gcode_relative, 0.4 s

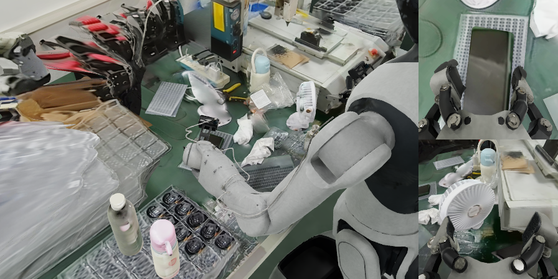R 359 -244 195, 96 15 -25, 15 -99 1, 120. L 528 201 17, 55 -53 -65, -75 -65 -10, 83. Camera -245 772 1075, 55 -41 -72, -60 -80 0

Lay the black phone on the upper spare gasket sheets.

T2 G91 G1 X-0.1 Y-0.2 Z1.0 A-0.1 B0.1 C-0.1 S96.4
